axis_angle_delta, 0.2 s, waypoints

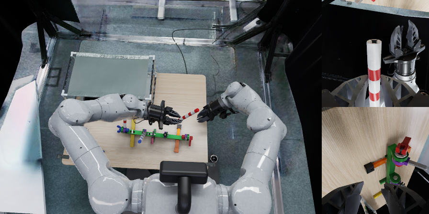R 422 -123 108, -29 65 -70, -85 15 50, 31. L 361 -17 245, -7 -94 -33, 99 -2 -16, 16. Camera -23 53 1304, 38 2 -92, 5 -100 0

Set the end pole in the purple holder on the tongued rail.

right position: 0.0 0.0 0.0; gripper: 3.1
left position: -1.5 -4.6 -2.8; rotation: -0.25 -0.43 -0.87 15.0; gripper: 0.0
